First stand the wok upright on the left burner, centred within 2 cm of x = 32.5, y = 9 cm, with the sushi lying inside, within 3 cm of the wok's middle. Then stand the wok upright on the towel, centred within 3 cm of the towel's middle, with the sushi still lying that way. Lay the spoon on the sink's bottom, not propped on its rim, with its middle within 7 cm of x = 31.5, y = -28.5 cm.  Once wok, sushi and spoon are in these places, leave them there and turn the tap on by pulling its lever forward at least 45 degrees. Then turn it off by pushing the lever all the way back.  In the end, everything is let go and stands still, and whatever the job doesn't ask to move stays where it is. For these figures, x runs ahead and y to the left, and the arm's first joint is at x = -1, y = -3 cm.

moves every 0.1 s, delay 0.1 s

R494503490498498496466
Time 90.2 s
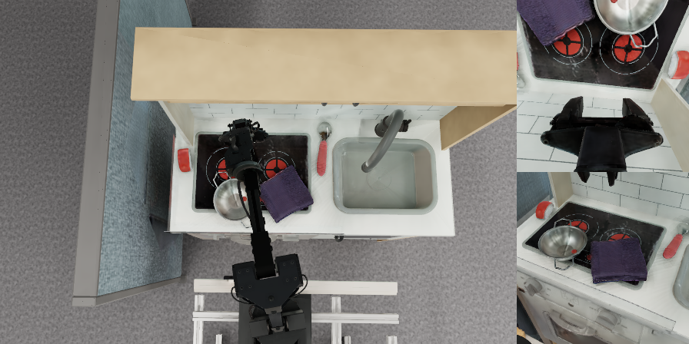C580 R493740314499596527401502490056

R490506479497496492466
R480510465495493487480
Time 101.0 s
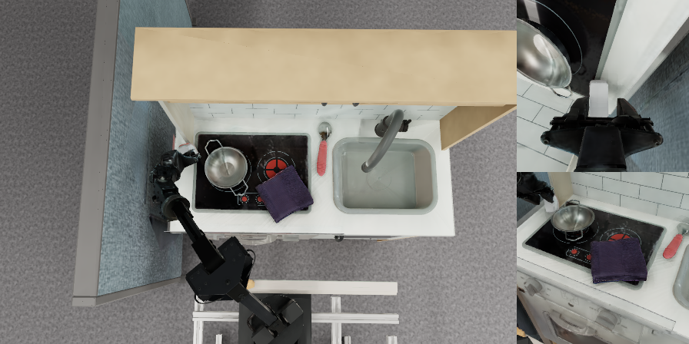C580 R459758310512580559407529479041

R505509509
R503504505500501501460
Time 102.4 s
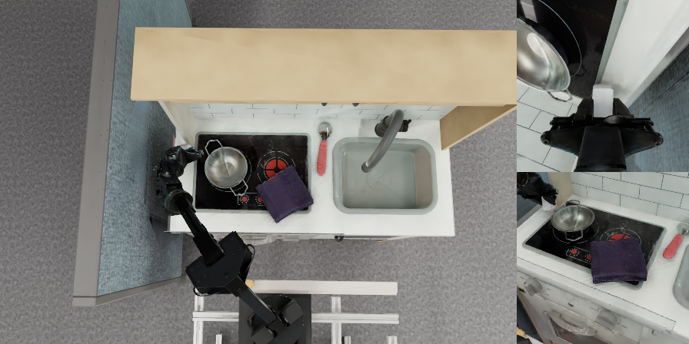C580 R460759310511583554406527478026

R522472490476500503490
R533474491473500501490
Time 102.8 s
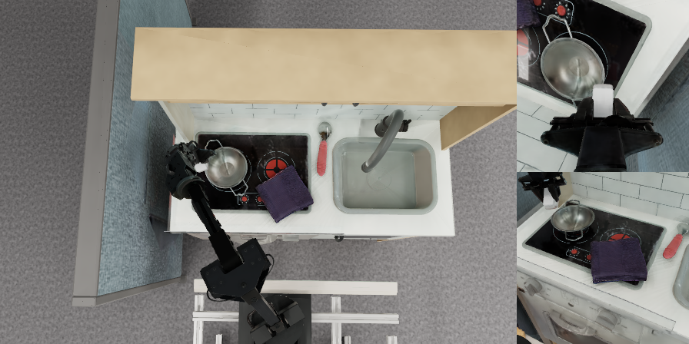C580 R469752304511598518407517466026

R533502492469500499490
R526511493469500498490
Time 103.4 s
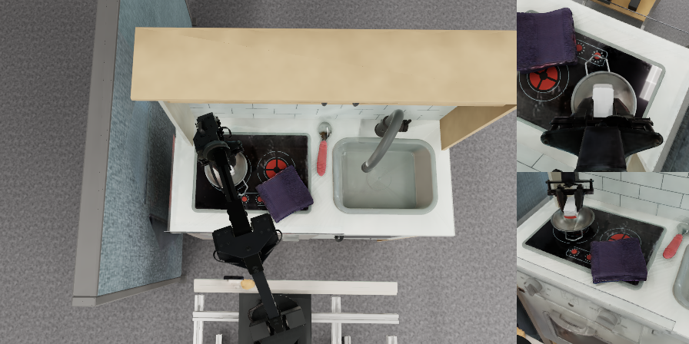C580 R483755301515594468408501461026

R498499498
R499498498
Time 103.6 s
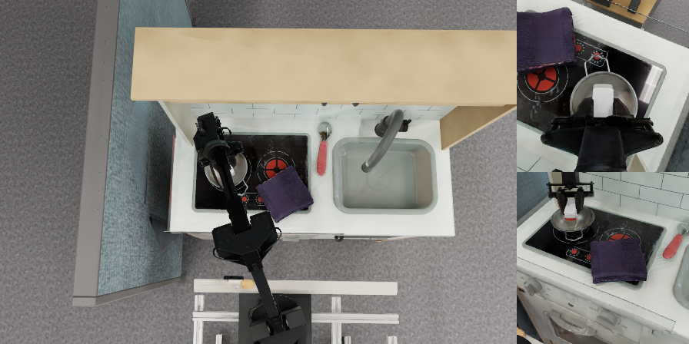C580 R483755300515593467408501461026

R498498498
R498499498
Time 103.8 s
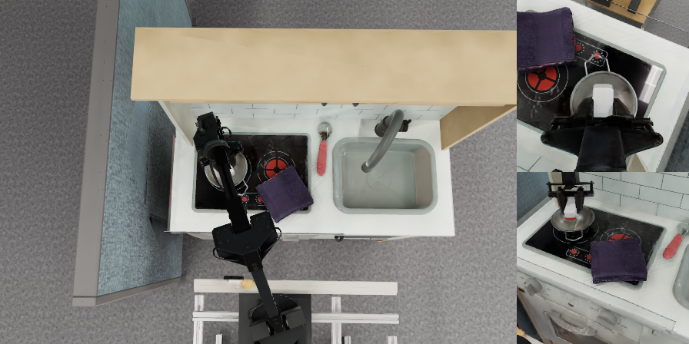C580 R483755300515593467408501461026

R499499498
R499500498
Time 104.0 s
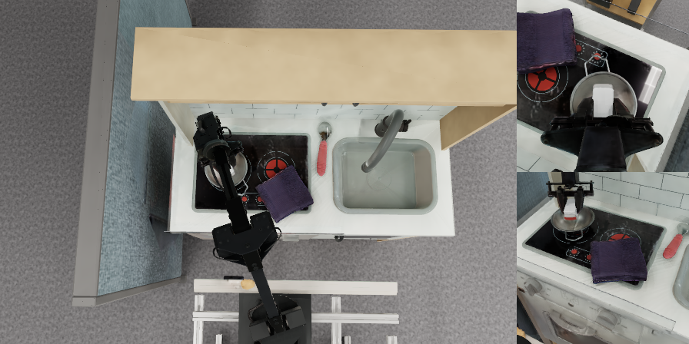C580 R483755300515593466408500461026

hold
R499509498
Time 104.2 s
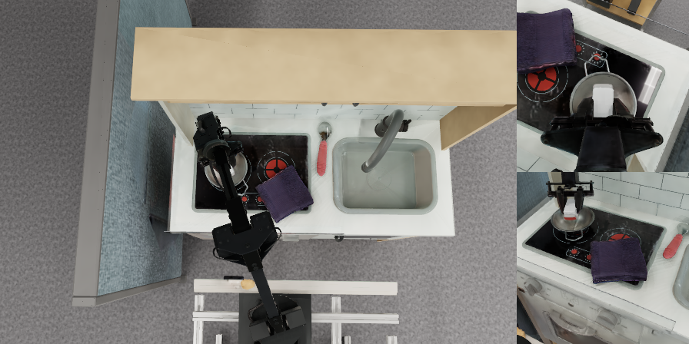C580 R483755300515593466408500461026

R500518497
R500518497
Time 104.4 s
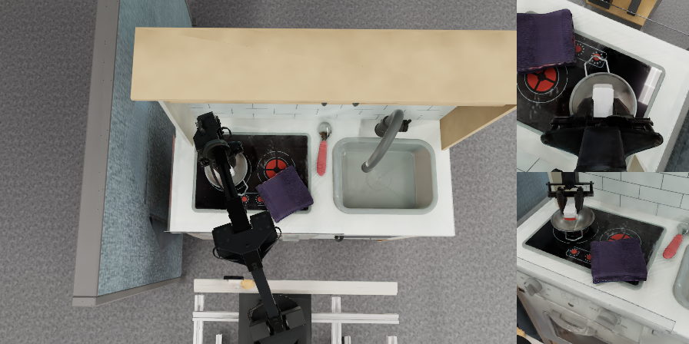C580 R483756300515593466408500461026

R500516498
R500511500
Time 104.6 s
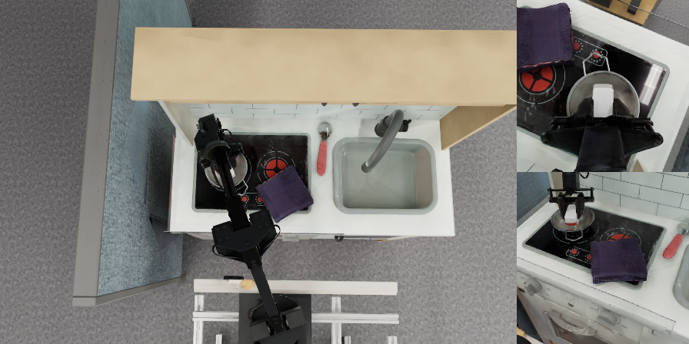C580 R483759300515593466408500461026

R499508500
R499505500500500501514
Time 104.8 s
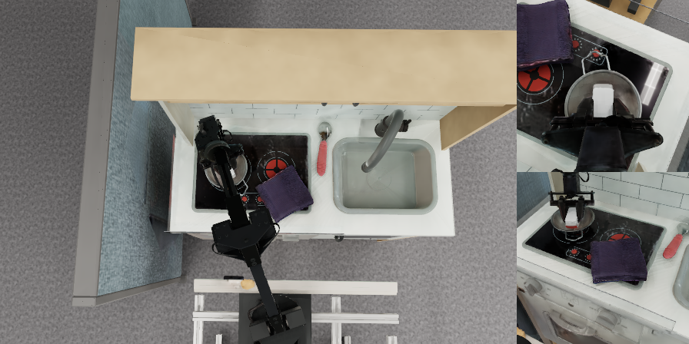C580 R483761300515593465408500461026

R499503500501500501509
R499503500501500500506
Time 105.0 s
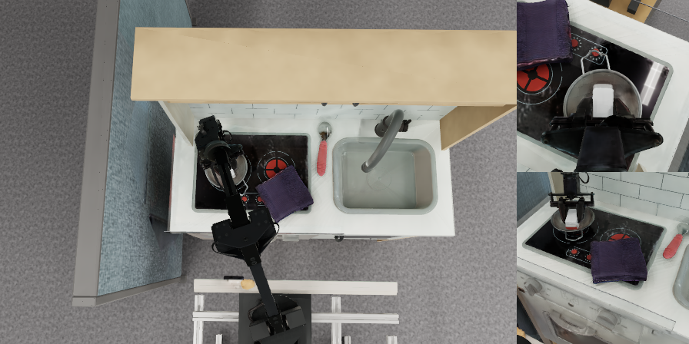C580 R483761300514593465408499461031

R500502500
hold
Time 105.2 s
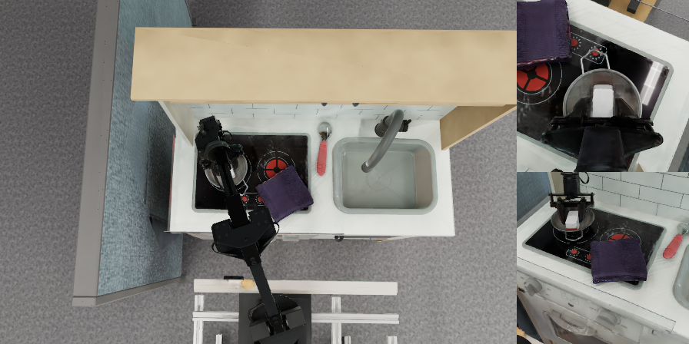C580 R483762300514593465408499461035

hold
R499489501
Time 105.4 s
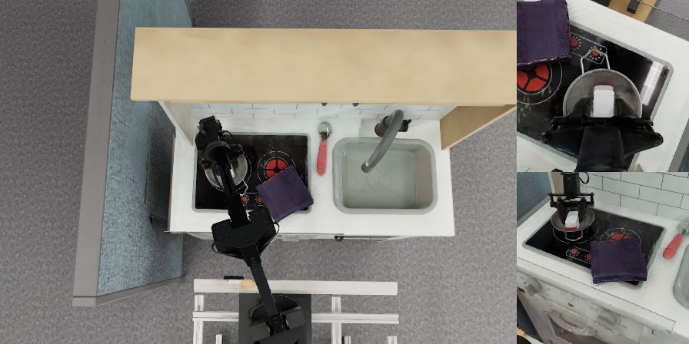C580 R482762300514593465408499461035

R498476502502500500500
R500475502503501506487
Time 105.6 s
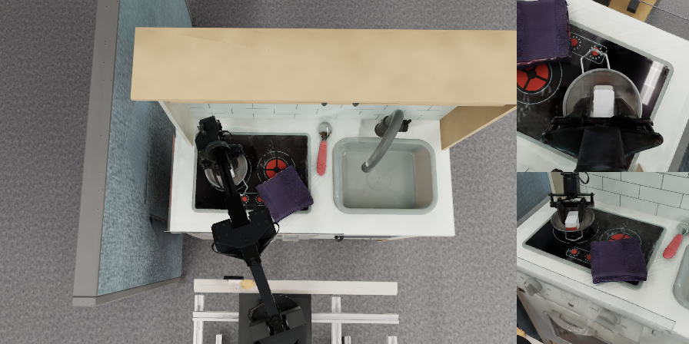C580 R483761300514593465408499461035

R501477501505503511487
R512481506508507520493
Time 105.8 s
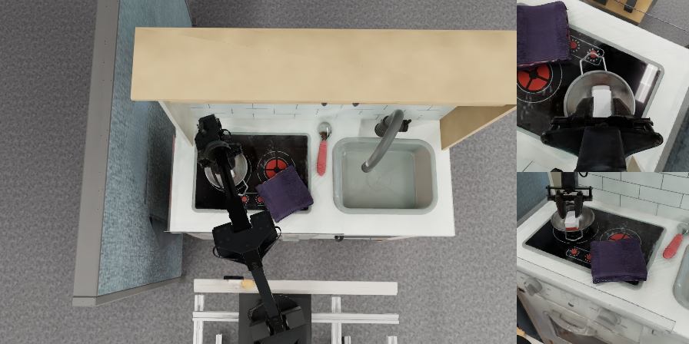C580 R481756300509594466408495461026

R524484510511510529500
R535491513510512527500
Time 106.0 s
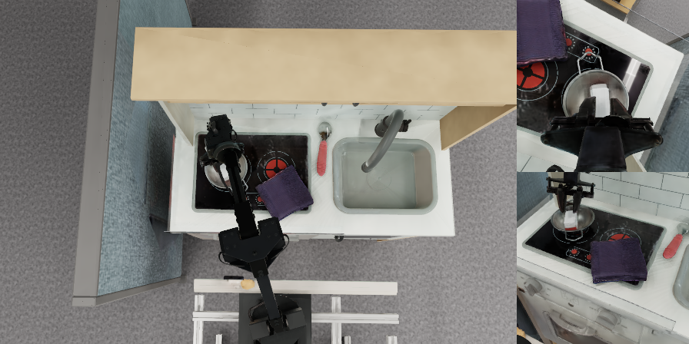C580 R482754301490595471409480463022

R539498513509512523500
R530504510506509516500
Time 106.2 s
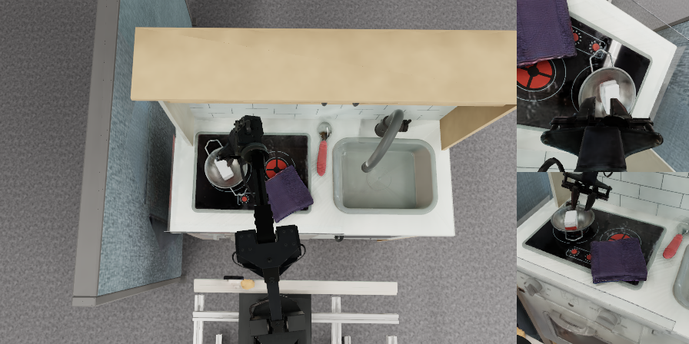C580 R488752303470593479413464467022

R523507505502507509500
R512505503501503505500
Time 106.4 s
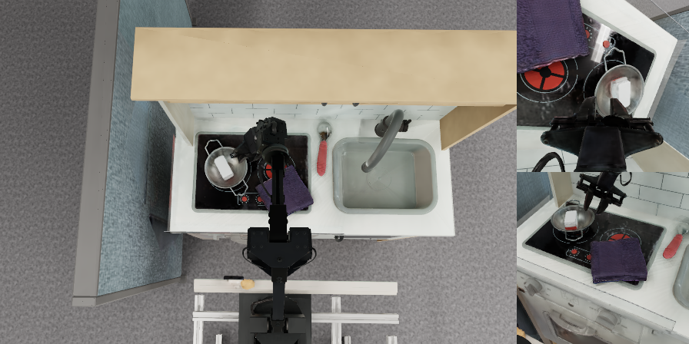C580 R493753305459590484415456470022

R505502501
R502501500
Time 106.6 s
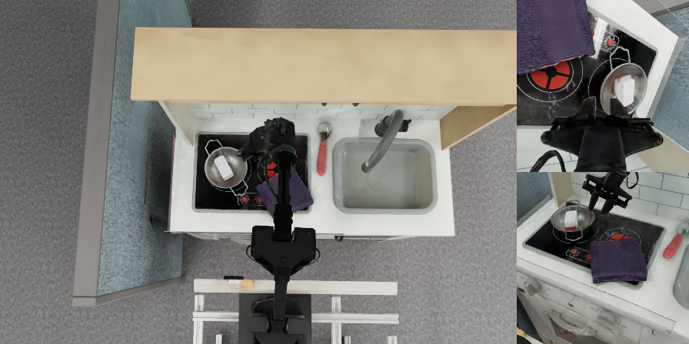C580 R495753306457589485416454471022

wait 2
R496510498
R489518496500499499500
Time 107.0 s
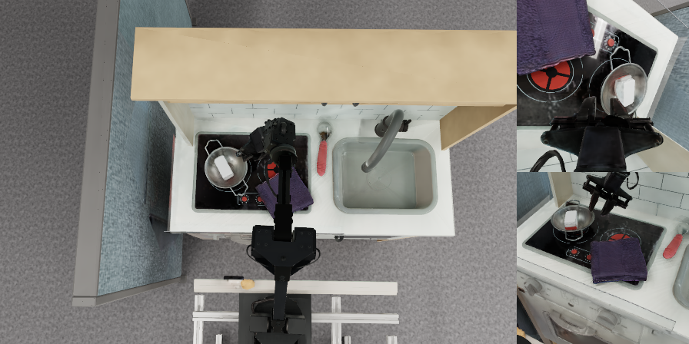C580 R495754306456589486416454471022

R489520495
R489518495
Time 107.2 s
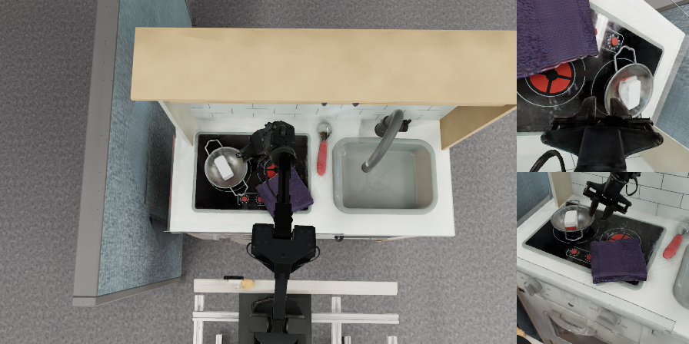C580 R495758305457589487415455472022

R490512497
R492508497
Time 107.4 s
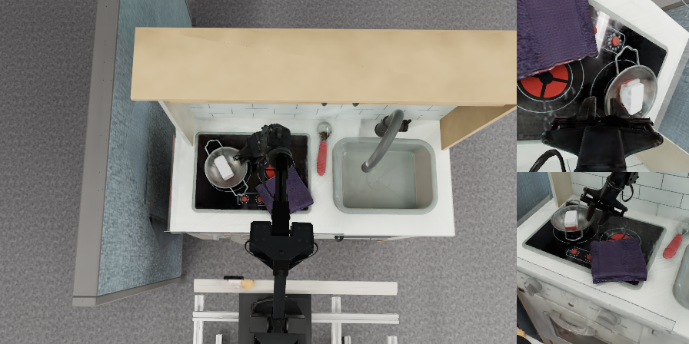C580 R493761305457589486415455472022

R495503499500499500484
R496502498500499500484
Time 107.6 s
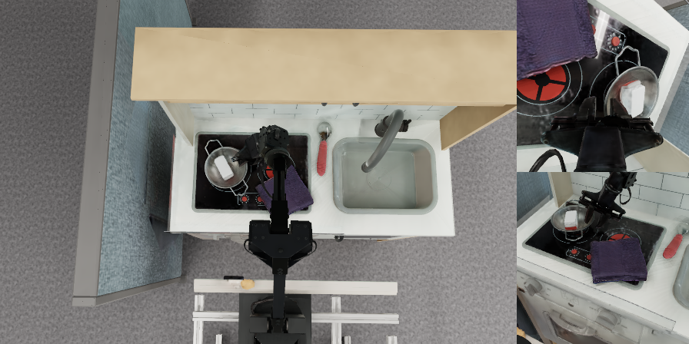C580 R492762305457589486415455472017

R496501499500499500494
R497500499
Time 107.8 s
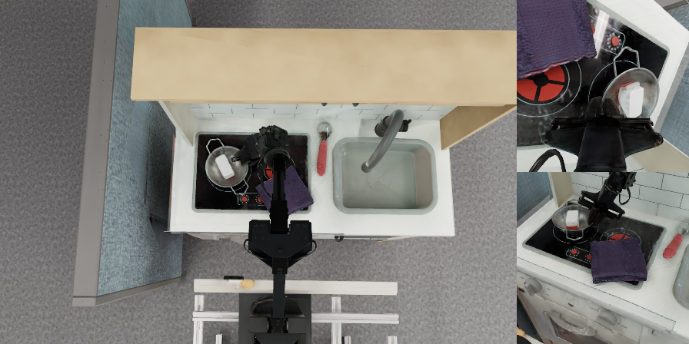C580 R492762305457589486416454472006

R497501499
R497501499
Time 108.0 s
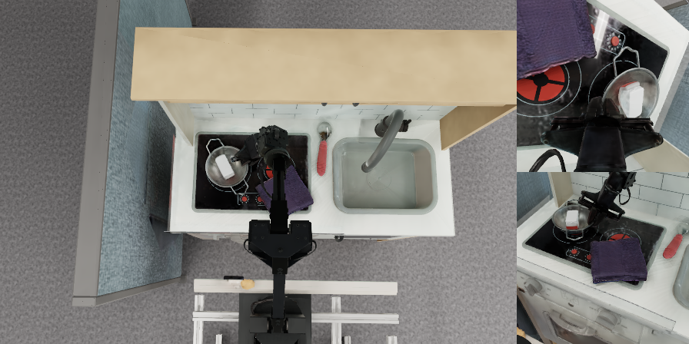C580 R492762305457589486416454472006

R504490497500499499494
R511478495499500499494
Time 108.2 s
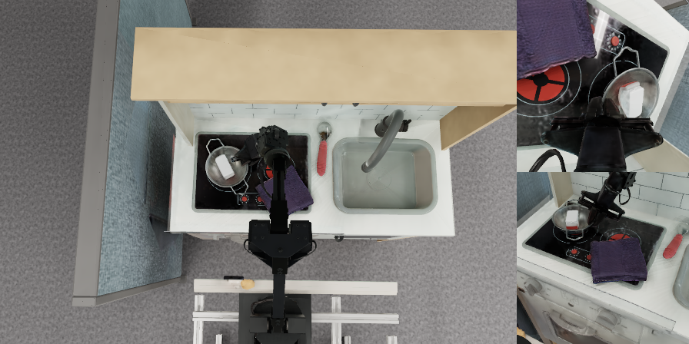C580 R492762304457589486416454472006

R528475487499500499495
R544472483502499499495
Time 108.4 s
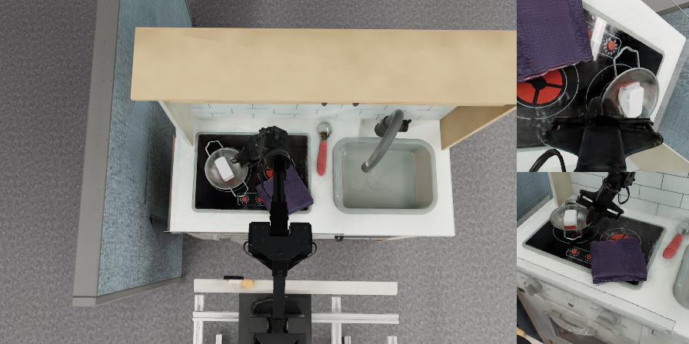C580 R493759302457589484416454471006

R561478479
R567484476
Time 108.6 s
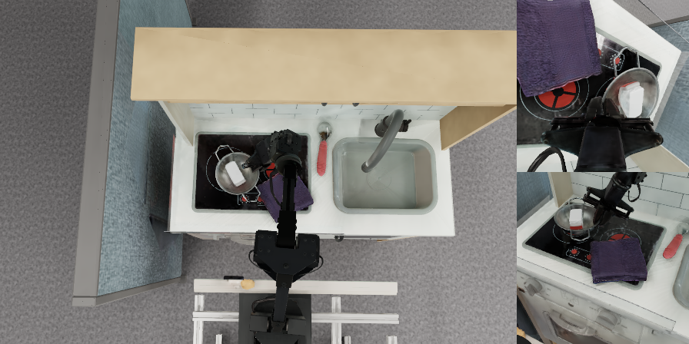C580 R501755299457589484417454469006

R559492477500503500495
R550497480500503500495
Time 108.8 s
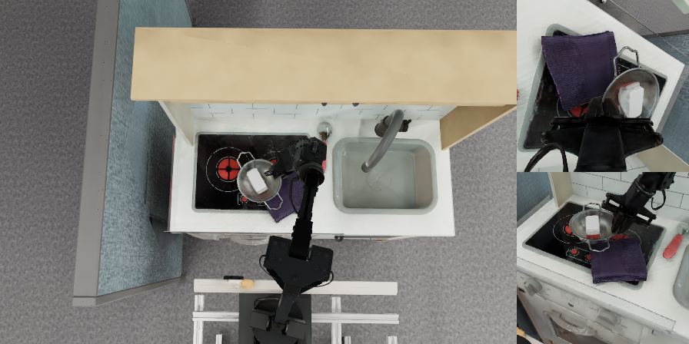C580 R511754295457589484417455468006

R533506488
R521512493500503499495
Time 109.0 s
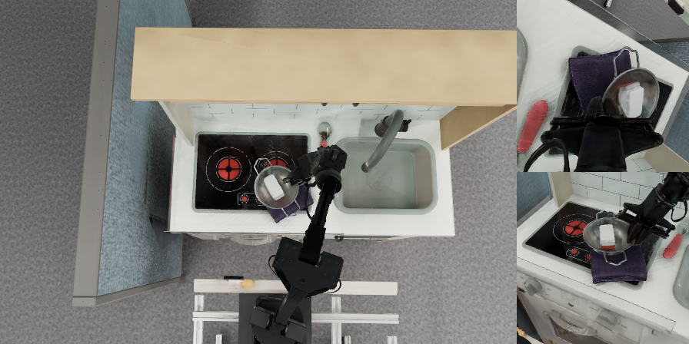C580 R522754291457589485416455469006

R510511498500503500495
R503508499
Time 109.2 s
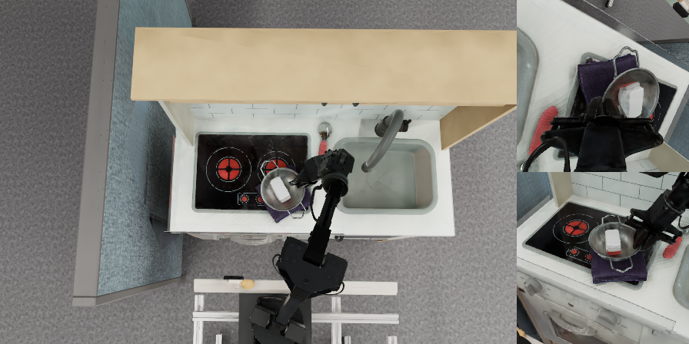C580 R524756290457589486416454470006

R503503500
R503500500
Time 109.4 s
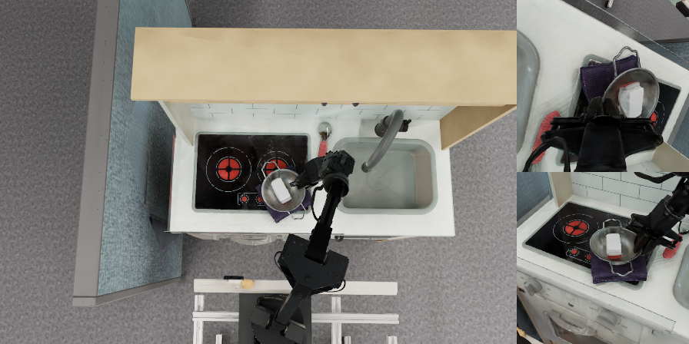C580 R524757290457589485416454471006

R503499500
R503498500
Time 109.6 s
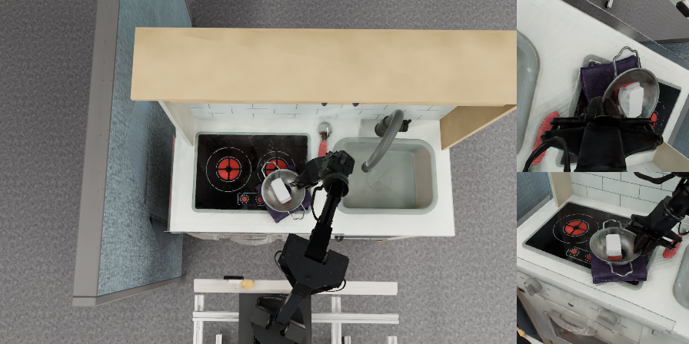C580 R524757290457589485416454471006

R503499500
R503499500
R503499500
R502499500
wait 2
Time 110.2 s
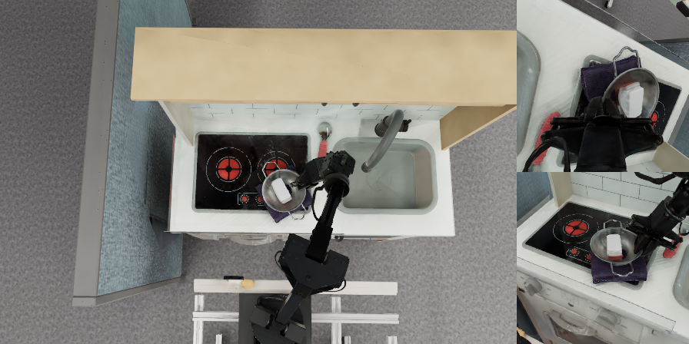C580 R525757290457589485416454472006

hold
R500500500500500501515
R501500500500500501515
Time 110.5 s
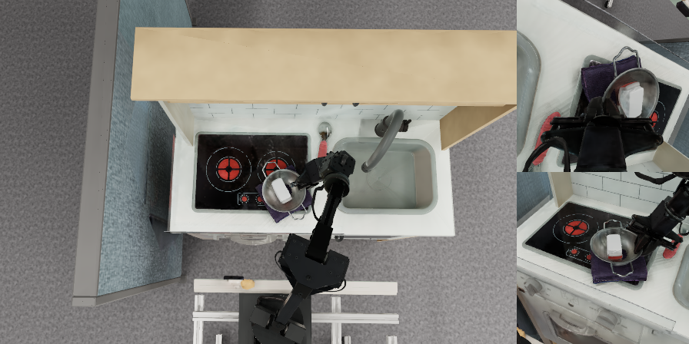C580 R525757290457589485416454472007

R506489502500500499510
R511478504
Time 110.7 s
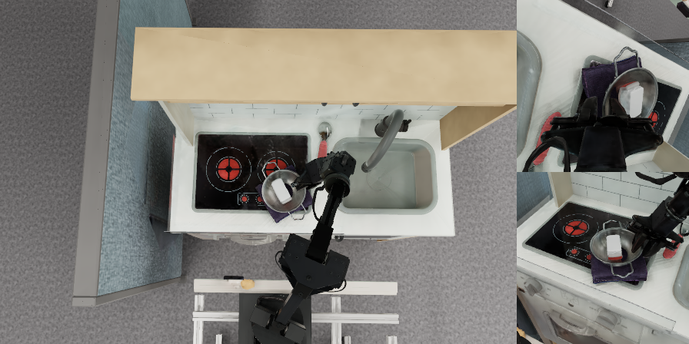C580 R525757290456589485416454472019

R515478508503505493522
R517481512506510488522
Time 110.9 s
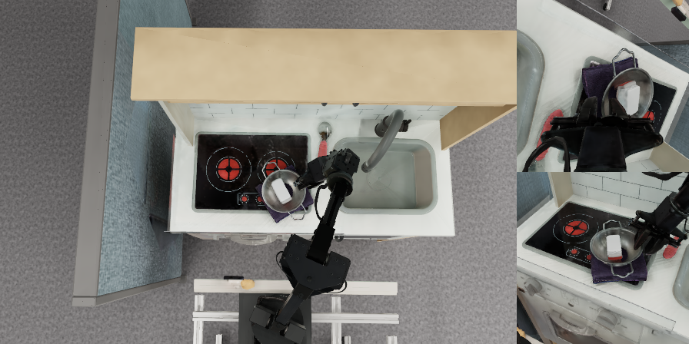C580 R527754290457589485416454472024

R517493523505516482511
R519505534505522476500
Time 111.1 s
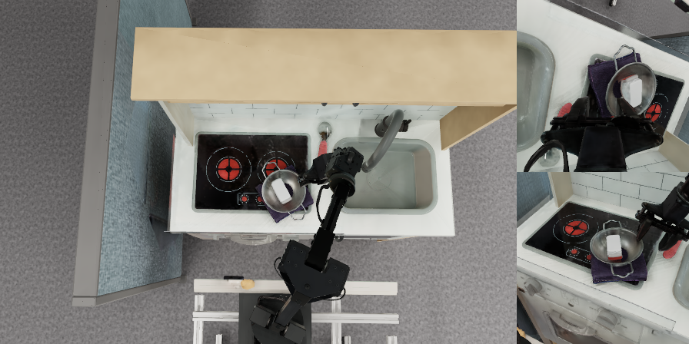C580 R529751291461591489412459476040

R515514535503520478500
R507520533500515481500
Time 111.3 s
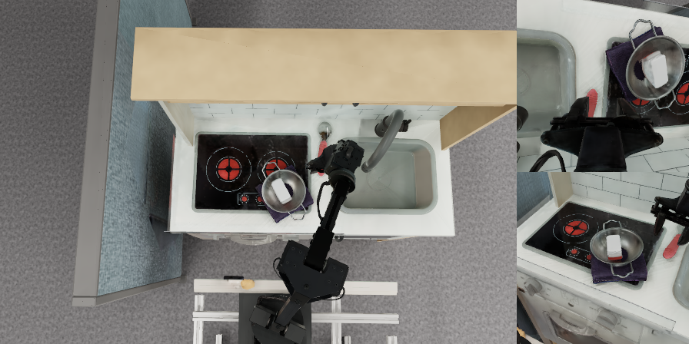C580 R537751299482598500402482498041

R502520525499509487500
R500515518499505492500
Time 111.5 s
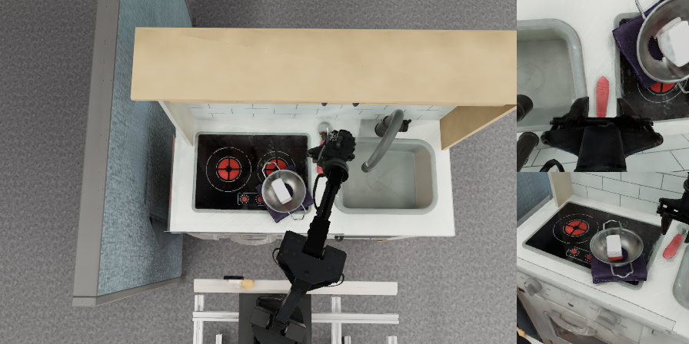C580 R539755305494600501401494509041

R499508511500502496500
R497503505
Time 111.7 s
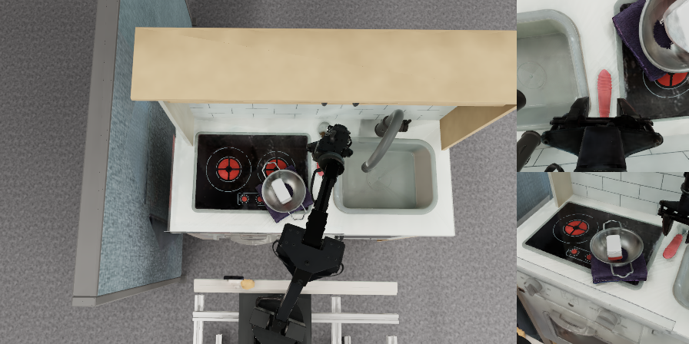C580 R540758308499600500401499513041

R497501502
R497500503
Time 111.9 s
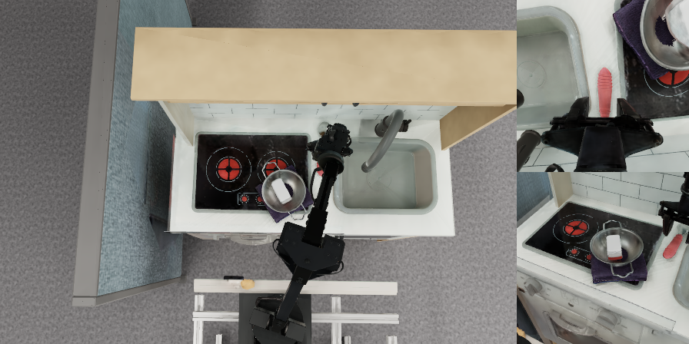C580 R540758308499600500401499513041

R497500503
R497501502
R497501502
R498501501
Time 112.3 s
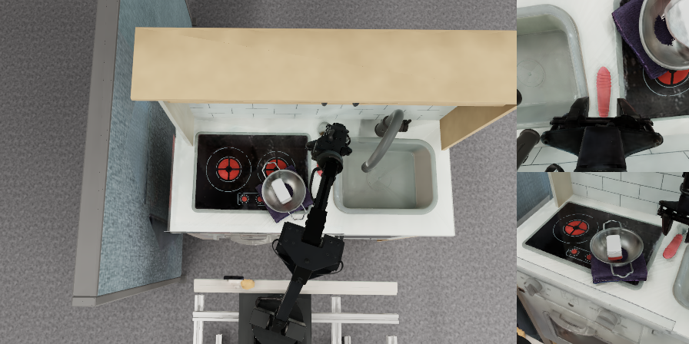C580 R539758308499600501401499512041

hold
hold
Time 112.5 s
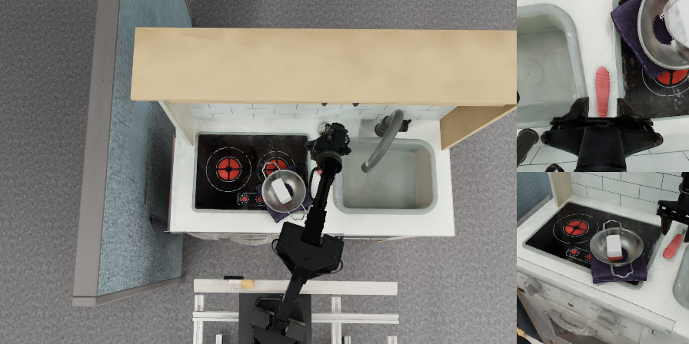C580 R539758309499600501401499512041

hold
R499511498499500500491
R498523496498500500491
R498525495497500501495
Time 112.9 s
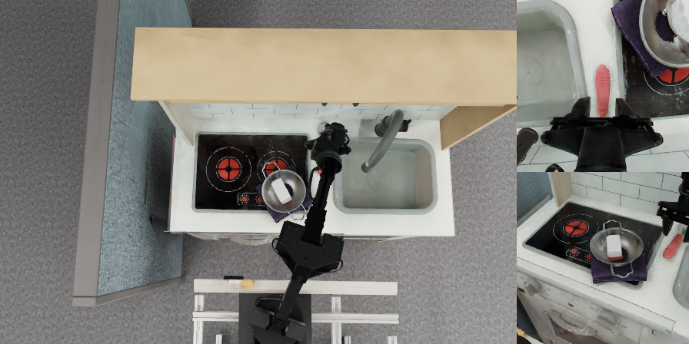C580 R539759309500600502401500512037

R499521496
R499514497
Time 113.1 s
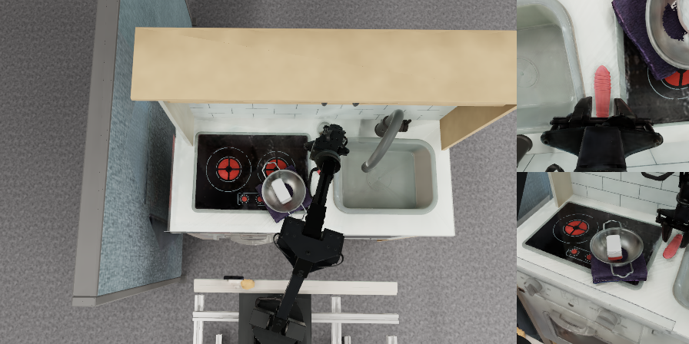C580 R539764310500600501401500512032

R499510497
R499506497499500500467
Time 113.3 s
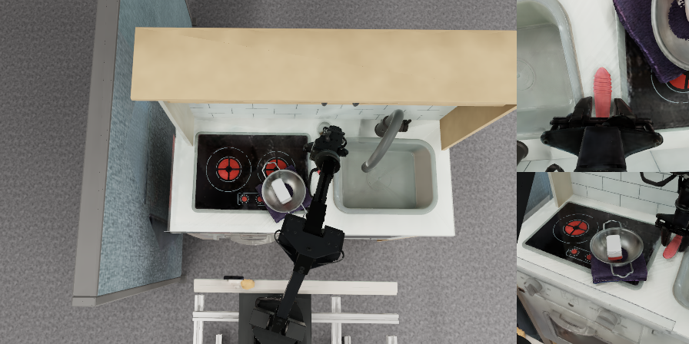C580 R539766309500600501401500512032

R499504497499500500467
R501504496499500500480
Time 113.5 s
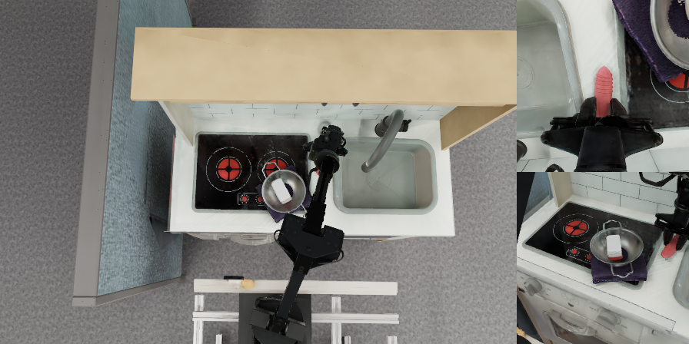C580 R539766310500600502401500512020

R501504496499500500481
R500504496499500500481
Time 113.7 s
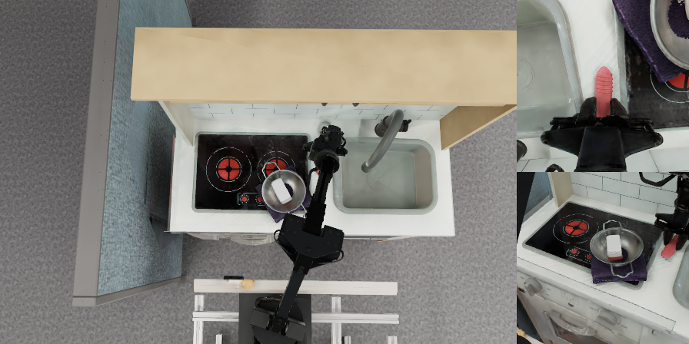C580 R539766310500600502401500512020

R500504497
R500503497
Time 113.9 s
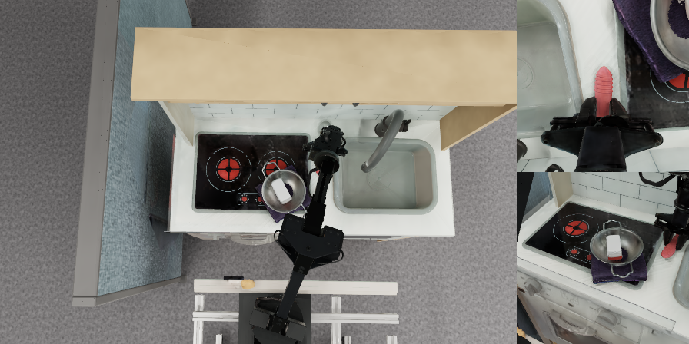C580 R539766310500600502401500512020

R501503497
R500503498
R500503497
R501503497
R500503498
R500503497
R502492495499499501490
R505480492498498501490
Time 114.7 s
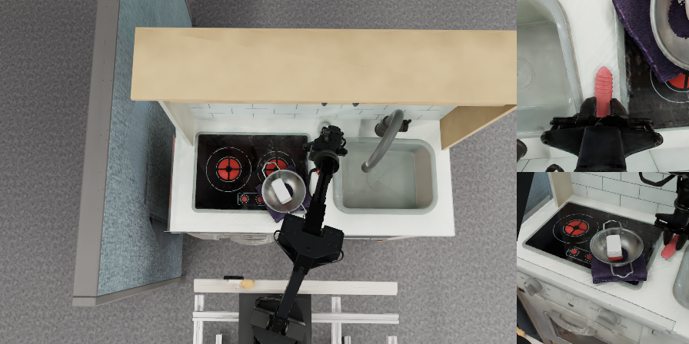C580 R539766310500600502401500512020

R508475478499492500490
R511473467502486500490
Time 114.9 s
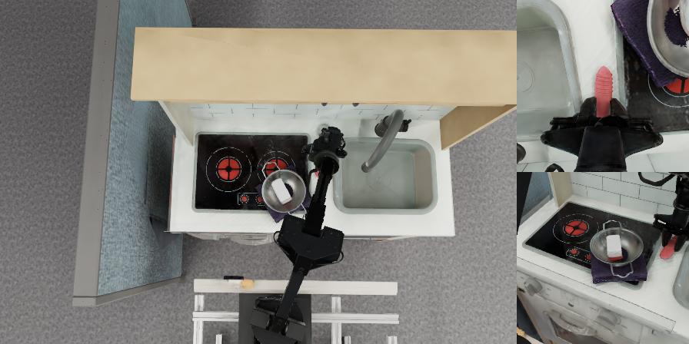C580 R538765307499600499400499508020

R518476452503485499490
R521480440503485499490
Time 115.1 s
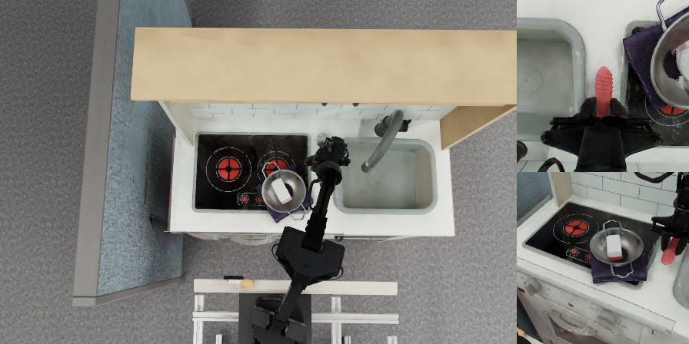C580 R540761299499600498400499494020

R529486445502485500490
R538490456502484499490
